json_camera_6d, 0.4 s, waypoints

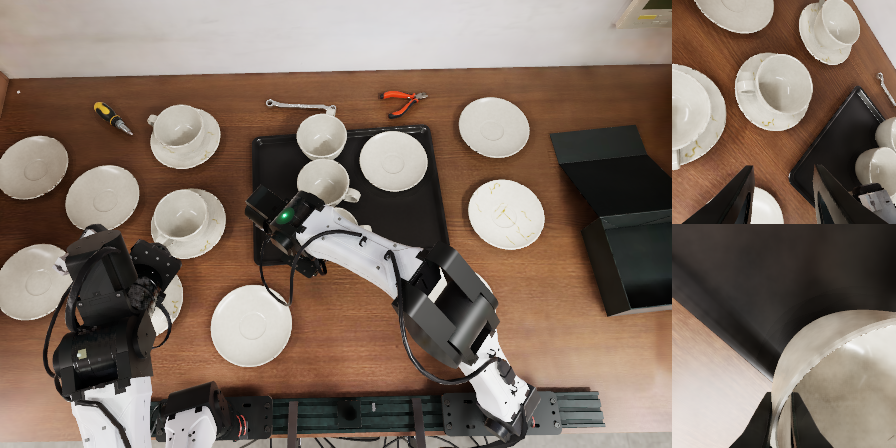R -34 53 898, 12 18 98, 55 -83 9, 9. L -279 51 711, -17 -33 93, 59 -79 -17, 35. Camera 920, -1 -35 -94
{"right": {"position": [-0.034, 0.053, 0.898], "rotation": [-0.826, -0.528, 0.198, 0.551, -0.829, 0.091], "gripper": 0.009}, "left": {"position": [-0.279, 0.051, 0.711], "rotation": [-0.788, -0.520, -0.328, 0.592, -0.787, -0.175], "gripper": 0.035}}

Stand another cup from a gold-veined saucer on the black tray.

{"right": {"position": [-0.031, 0.049, 0.866], "rotation": [-0.824, -0.541, 0.165, 0.561, -0.820, 0.113], "gripper": 0.020}, "left": {"position": [-0.319, 0.108, 0.752], "rotation": [-0.906, -0.369, -0.208, 0.385, -0.922, -0.040], "gripper": 0.036}}
